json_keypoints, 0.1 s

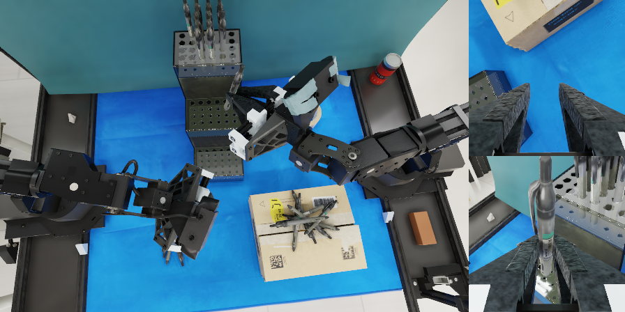R 74 -6 400, 73 65 -20, 64 -76 -14, 8. L -100 61 245, -14 -56 -82, -86 48 -19, 22. Camera -146 18 779, 29 -3 -96, -11 -99 0
{"right": {"points": [-13.7, -84.7, 424.4, 64.9, 4.4, 402.4, 82.9, -17.0, 398.3]}, "left": {"points": [-83.8, 127.8, 343.3, -118.0, 70.8, 241.2, -82.3, 50.7, 249.1]}}

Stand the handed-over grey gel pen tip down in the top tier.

{"right": {"points": [1.9, -84.7, 431.4, 83.5, -0.5, 404.1, 96.1, -15.9, 401.6]}, "left": {"points": [-102.4, 133.1, 319.3, -138.4, 90.0, 210.6, -100.7, 62.7, 219.3]}}
